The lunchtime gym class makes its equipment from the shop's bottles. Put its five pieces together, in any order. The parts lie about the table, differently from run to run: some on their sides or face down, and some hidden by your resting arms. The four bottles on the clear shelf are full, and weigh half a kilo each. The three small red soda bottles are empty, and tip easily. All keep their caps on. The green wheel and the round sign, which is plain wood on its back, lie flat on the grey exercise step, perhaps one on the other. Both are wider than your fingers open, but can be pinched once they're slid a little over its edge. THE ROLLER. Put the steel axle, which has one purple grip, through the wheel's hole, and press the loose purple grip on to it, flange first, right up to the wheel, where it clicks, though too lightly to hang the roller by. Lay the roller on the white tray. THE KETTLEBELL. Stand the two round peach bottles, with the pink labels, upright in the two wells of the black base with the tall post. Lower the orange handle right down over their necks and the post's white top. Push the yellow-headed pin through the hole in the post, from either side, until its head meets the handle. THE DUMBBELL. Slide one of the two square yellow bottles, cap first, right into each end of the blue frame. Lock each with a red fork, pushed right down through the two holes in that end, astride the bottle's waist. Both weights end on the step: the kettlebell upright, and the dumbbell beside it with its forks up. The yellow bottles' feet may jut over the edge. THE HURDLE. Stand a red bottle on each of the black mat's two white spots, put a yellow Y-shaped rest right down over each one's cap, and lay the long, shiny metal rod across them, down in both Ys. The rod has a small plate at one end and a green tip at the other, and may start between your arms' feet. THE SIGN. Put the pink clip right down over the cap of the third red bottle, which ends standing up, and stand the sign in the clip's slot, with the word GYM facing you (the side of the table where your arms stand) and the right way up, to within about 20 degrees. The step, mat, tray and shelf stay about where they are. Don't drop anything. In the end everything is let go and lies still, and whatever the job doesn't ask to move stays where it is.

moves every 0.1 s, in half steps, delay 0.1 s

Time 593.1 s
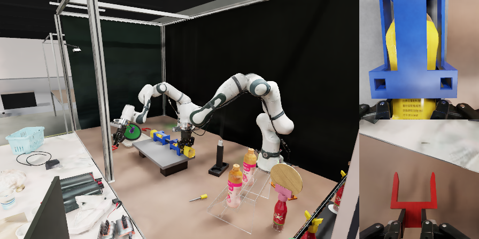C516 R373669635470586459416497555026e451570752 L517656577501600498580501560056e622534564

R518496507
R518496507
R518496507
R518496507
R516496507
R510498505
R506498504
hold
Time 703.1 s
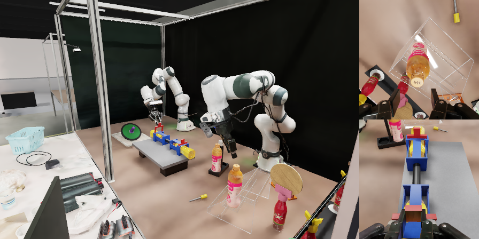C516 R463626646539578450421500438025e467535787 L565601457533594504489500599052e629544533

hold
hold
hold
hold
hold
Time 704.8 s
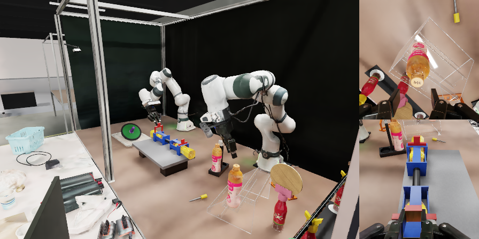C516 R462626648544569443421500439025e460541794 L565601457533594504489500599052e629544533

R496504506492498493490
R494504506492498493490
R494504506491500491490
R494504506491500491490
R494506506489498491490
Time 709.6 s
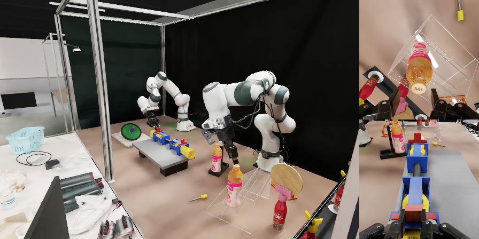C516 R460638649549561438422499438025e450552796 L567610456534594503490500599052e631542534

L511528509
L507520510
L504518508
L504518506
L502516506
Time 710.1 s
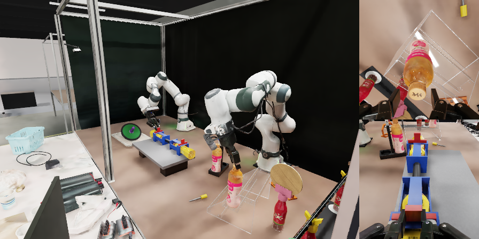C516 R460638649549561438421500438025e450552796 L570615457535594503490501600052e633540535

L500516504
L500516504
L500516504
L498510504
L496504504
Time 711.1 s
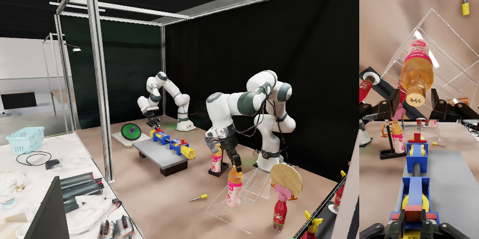C516 R460638649549561438421500438025e450552796 L572619457535594503490501599052e635539536

L494500500
L494500500
L494500500
L494500500
L494500500
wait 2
L500500500500498500460
L500500500500498500460
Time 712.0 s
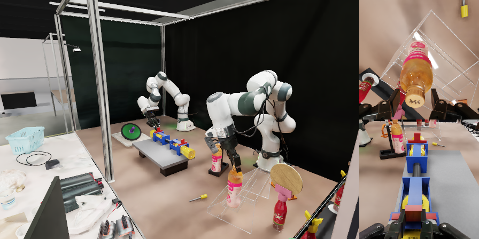C516 R460638649549561438421500438025e450552796 L571619457534594504489500599052e635539536

L500500500500500500460
L498500500500500500463
L500500500500500500470
L500500500500500500470
L500500500500500500470
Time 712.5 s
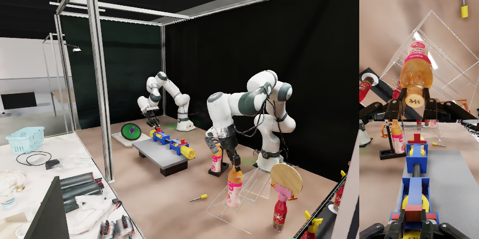C516 R460637649549561438421500438025e450552796 L571619458533594504489500599030e635539536

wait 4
L498492500
L498486500
L498472500
L498460500
L500436500
L500412500
L500394500
L498384500
L496410500
L496438500502506498490
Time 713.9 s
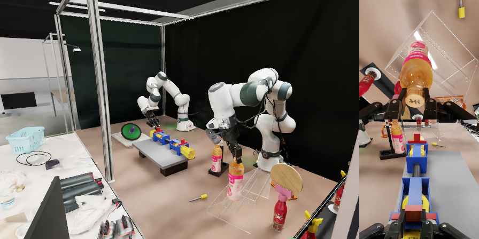C516 R460637649549561438421500438025e450552796 L572607458533594503486501599030e635538537

L498466500504506498490
L500478500504506496490
L500482498504506496490
L500480498504506498490
L498480496504506498490
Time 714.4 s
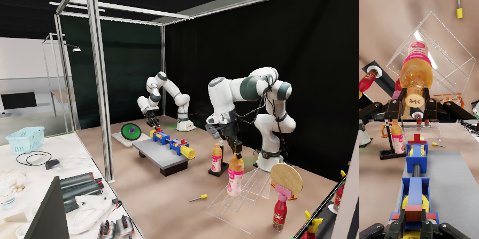C516 R460637649549561438421500438025e450552796 L571604458532595503486501599030e635538537

L498480496504506498490
L498480496504506498490
L498480496504506498490
L498480496504506498490
L496482494502506498490
L493486490
L491490489
L493492486
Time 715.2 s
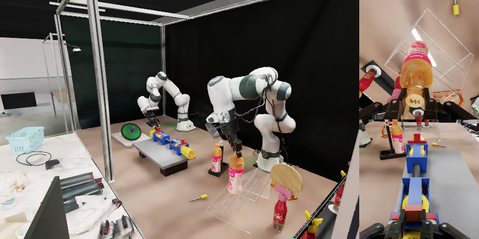C516 R460637649549561438421500438025e450552796 L572603459534594505489499599030e634538537

L495490486
L497490486
L497488488
L497490488
L495490488
L495490488
L495490488
L495490488
R502502500500500498516 L497466488
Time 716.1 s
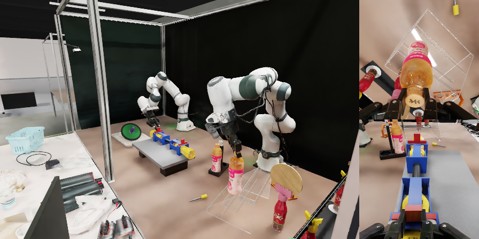C516 R460638649549561438421500438025e450552796 L572603459534594505489499599030e634539537

R502500500500500498516 L497444490498498500490
R496496506500500498516 L500428494
R493490510500500498509 L498420494
R489484519 L500416502496496502490
R485478525 L503414510496494502490
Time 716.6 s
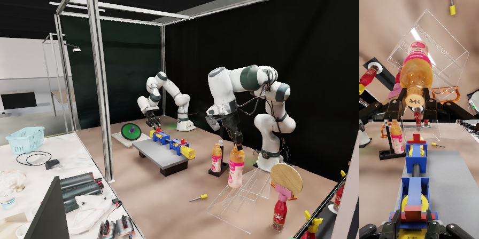C516 R460637649548561437421499439041e450552797 L572592460534594505488499599030e633539537

R486478529 L505416514496494500490
R479466545 L514436529496492500490
R469456558 L519458541496492500490
R475464550 L518480531496492500490
R479462547 L527486546496490500490
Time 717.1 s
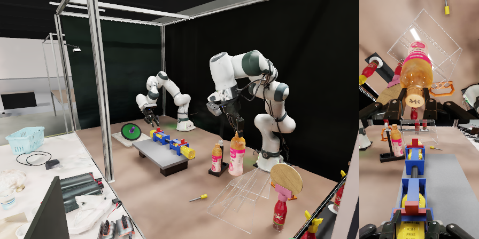C516 R455631654549559436421499439041e452551803 L573579464533594505486499599030e632539538

R484460541 L536486560498488500490
R490460535506496502500 L545488573496486500490
R490464531506498502500 L551490581496484500490
R493480524508498504500 L555494581494484502490
R495494518508498504500 L557498581492484502490
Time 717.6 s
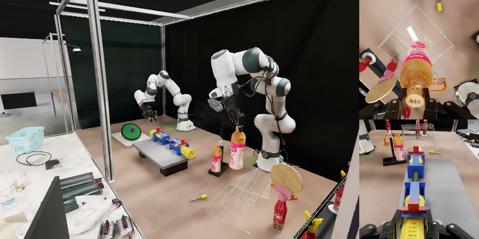C516 R451622660549558435421498439041e455550810 L576576473533594508483498599030e637533545

R499506514510498503500 L559504585492482502490
R501510512510498503500 L562508592492480502490
R501510512510498503500 L562512596492478502490
R501510512510498503500 L551514573492482502490
R501510512510498503500 L551514575492480504490
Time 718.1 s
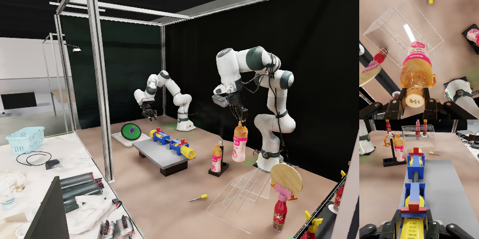C516 R451621660549557435421498439041e455549811 L583575488533594510477497597030e647525557

R501510512510498503500 L549516579492478504490
R497508510508500504500 L550516589492474504490
R494506506506500504500 L540516570490478505490
R494502504 L539516574490478505490
R496498502 L537516582490476505490
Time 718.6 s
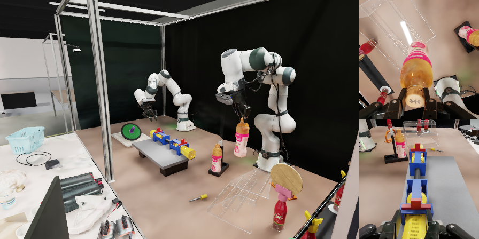C516 R452622661549560437421499438041e457547810 L589574501532594513469497595030e655522569

R496496500 L538516594492474504490
R496496500 L530516572490478503490
R496496500 L529516578490478503490
R496496500 L525516587490476503490
R496496500 L522518599490472503490
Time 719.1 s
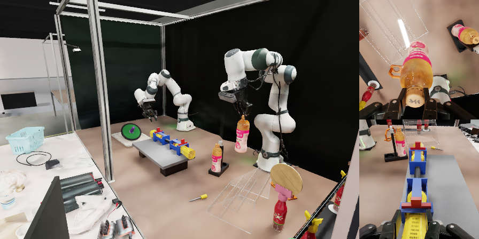C516 R452622662549561438421499438041e457546810 L594574514529594516460497592030e661520579

R498496500 L521518579490476501490
R498496498 L521518583490476501490
R498494498 L521516589492474500490
R500494498 L520518601494472500490
R500494496 L519516579494476498490
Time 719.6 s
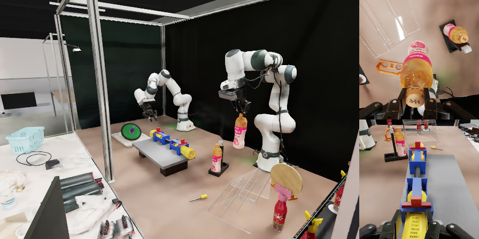C516 R451622662549561438421500438041e457546810 L595574528527595518451497587030e667521588

R500494496 L519516583492476498490
R500494496 L515518587492474498490
R500494496 L512518599494470498490
R500496496 L513520579494476498490
R498496496 L515522579492476498490e543520555
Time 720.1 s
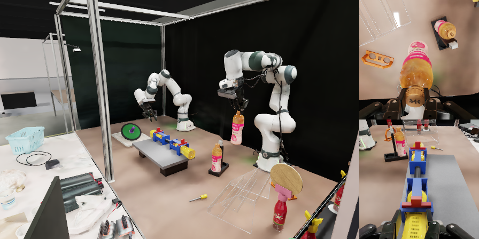C516 R451622662549561438421499438041e457546810 L595574543525594521443497582030e672522595

R498496498 L513526583492474498490e546522557
R498496498 L512528595494472498490
R500496498 L513528575494476498490
R500496498 L515536575494476498490
R500496498 L515544577494476498490
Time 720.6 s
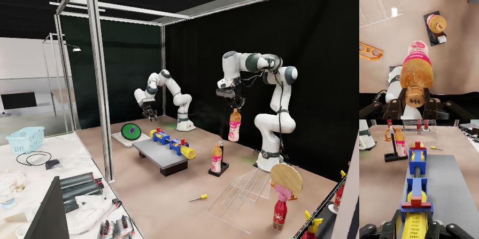C516 R451622662549561438421499438041e457546810 L595575558524594523436498577030e677524601

R500496498 L513550587494474498490
R498496498 L512546567494476498490
L514560559492476500490
L513574553492476500490
L509590556492474502490
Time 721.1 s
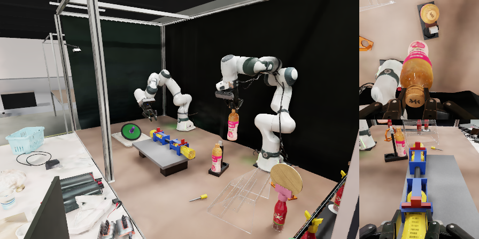C516 R451622662549561438421499438041e457546810 L596580571525593526431498573030e681527607

L507606548492474500490
L506616536490474501490
L508622526490474503490
L507594512490476503490
L502592508490476503490
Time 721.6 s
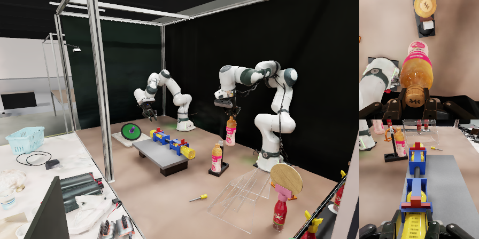C516 R451622662549561438421499438041e457546810 L595595580524593528427498569030e685530612

L494594506490476503490
L487606509490476503490
L492588504490478503490
L486588501492480500490
L480584499492480500490e488498503
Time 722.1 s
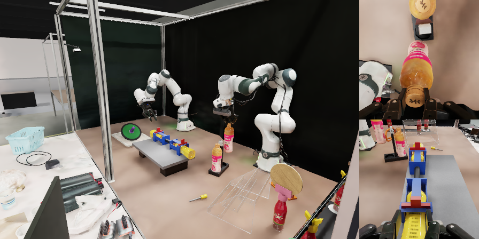C516 R451622662549561438421499438041e457546810 L593609583522593528424498565030e685531614

L476580497494480500490
L474578498494482498490
L476572497496484496490
L478562495498484496490
L479554491498484496490
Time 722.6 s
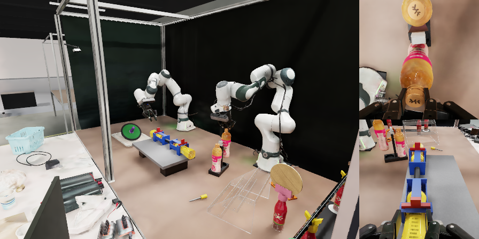C516 R451622662549561437421500438041e457546810 L589619585520594526423499564030e682530613

L483546485498484496490
L487540483498484498490
L487536481496484498490
L487534479496484498490
L489534479496484496490
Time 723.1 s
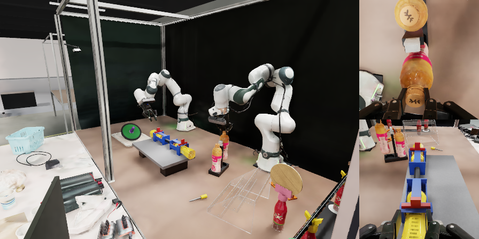C516 R451622662549561437421500438041e457546810 L586623585520594528423498564030e679528610

L491532479496484496490
L491532479496484496490
L493528480496486496490
L495524482494486496490
L495520484494486496490
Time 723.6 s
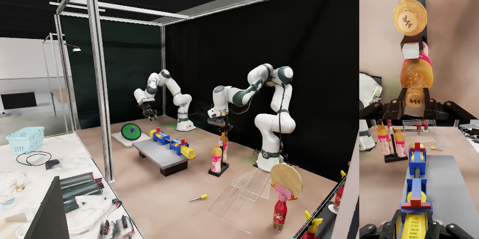C516 R451622662549561437421500438041e457546810 L584625584520594528423498563030e677527608

L497518484494486496490
L497518484494486498490
L497518482494486498490
L497518482494486498490
L497518484494486496490
L499518484494486496490
L499518484494486496490
L499516482496486496490
L499516482496486496490
L499516482496486496490
L497520482496488496490
L497522482496490496490
L497524484496494498490
L497524486496498498490
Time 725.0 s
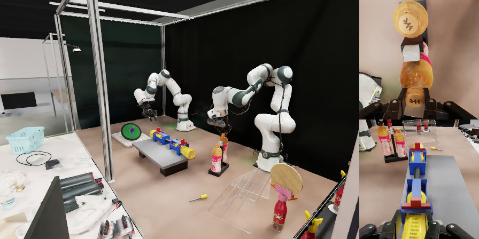C516 R451622662549561437421500438041e457547810 L584626583520594528422498563030e676527608

L499524486496500498490
L501524486496502498490
L501520484
L503518482
L503516482
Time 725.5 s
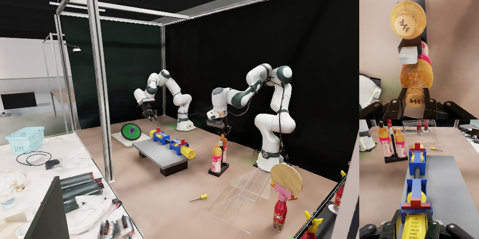C516 R451622662549561437421500438041e457547810 L583628583521594528422498563030e675526607

L505514482
L505514482
L505514482
L505514482
L505514482
L505514482
L507512484
L507510488
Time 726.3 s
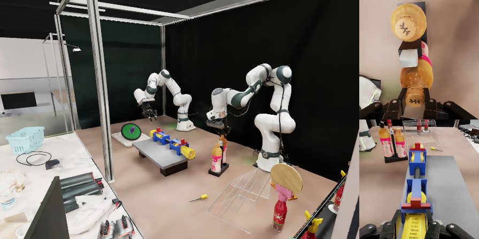C516 R451622662549561437421500438041e457547810 L583628583520594528422498563030e674526607

L507506492
L507506492
L507506492
L507506492
L507506492
L507506492
L506504494
L506504496
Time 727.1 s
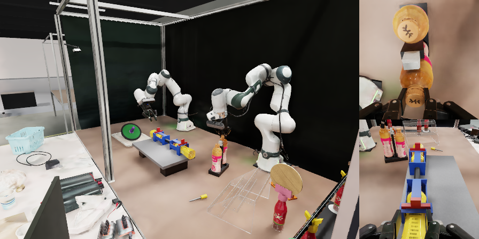C516 R451622662549561437421500438041e457547810 L583629582521594527423499563030e673526607

L504502498
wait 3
L502502500
L502506500
L502510500
L500512500
L500516500
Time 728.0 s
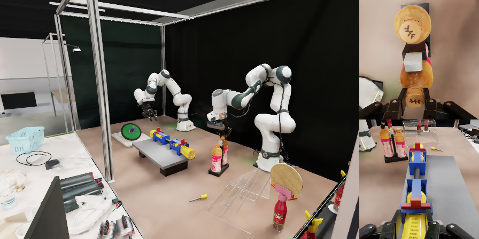C516 R451622662549561437421500438041e457547810 L584630581521594526423500563030e673526607

L500520502
L500522502
L498524502
L498522504
L496516504
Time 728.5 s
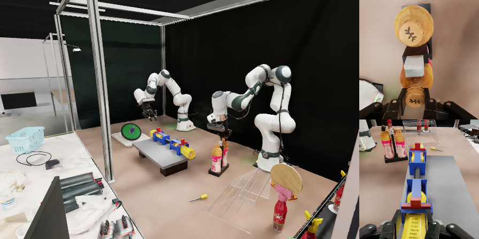C516 R451622662549561437421500438041e457547810 L584634581521594525423501564030e673526607

L496520502
L498524502
L498526502
L500526502
L498518502
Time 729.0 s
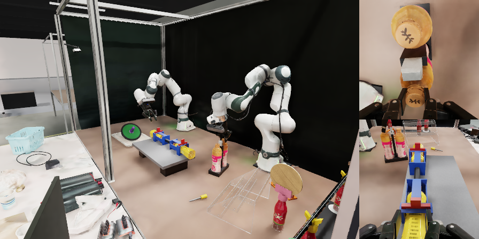C516 R451622662549561437421500438041e457547810 L584636581522594525423501564030e672525606

L498510502
L498504502
L498502502
L498502504
L498502504
L498502504
L498502504
L498502504
L498502504
L498502504
L498502504
L498502504
L500502504
